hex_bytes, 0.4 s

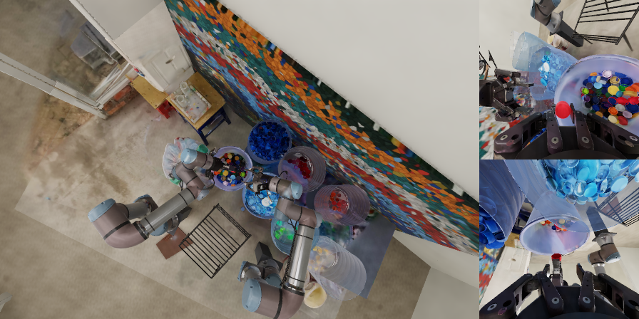R 26 1210 18, -81 53 25, -31 -3 -95, 61. L -41 1255 57, 71 69 -18, -67 73 16, 34. Camera 1569, 0 100 9, 100 0 0

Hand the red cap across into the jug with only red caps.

7E87DF83C7F37EE7F74E67F876E7658E67FE804FF6
